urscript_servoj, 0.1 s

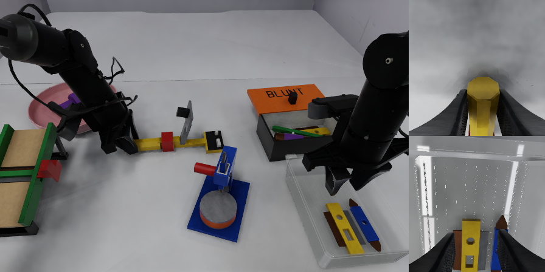R joints 13 99 -50 -5 46 8, 273 -259 63, 0 -3 -100, 13 -99 3, 37. L joints -13 133 -93 -23 50 -96, 428 117 19, 3 -31 -95, 100 6 1, 25. Camera -2 -16 427, 74 -4 -67, -5 -100 0
servoj([0.2269, 1.7208, -0.8739, -0.0853, 0.8104, 0.1371]) # right
rq_move(160) # right
servoj([-0.2349, 2.3182, -1.6246, -0.3933, 0.8719, -1.6673]) # left
rq_move(191) # left

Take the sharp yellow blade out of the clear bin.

servoj([0.2129, 1.6987, -0.8445, -0.0469, 0.7982, 0.1665]) # right
rq_move(157) # right
rq_move(255) # left
